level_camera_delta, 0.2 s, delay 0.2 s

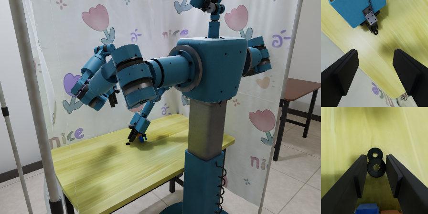R -180 656 1235, -49 83 -26, -49 -1 87, 25. L -268 428 1234, 21 98 -2, -7 0 -100, 46. Camera 689, 0 34 94, 100 0 0

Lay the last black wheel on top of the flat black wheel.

R499500499500500500489 L501497501501500500501
